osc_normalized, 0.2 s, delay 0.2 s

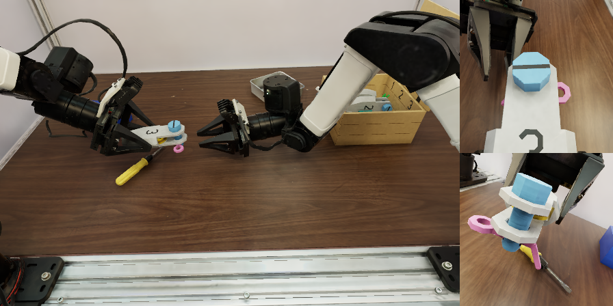R 278 74 64, -17 98 -10, 91 19 36, 23. L 238 181 104, -1 -88 -48, -100 0 1, 55. Camera -215 10 454, 75 1 -66, -1 -100 -3

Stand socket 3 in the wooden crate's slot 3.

[0.000, 0.001, 0.003, 0.000, 0.000, 0.000, 0.45, 0.000, 0.000, 0.000, 0.000, 0.000, 0.000, 0.68]
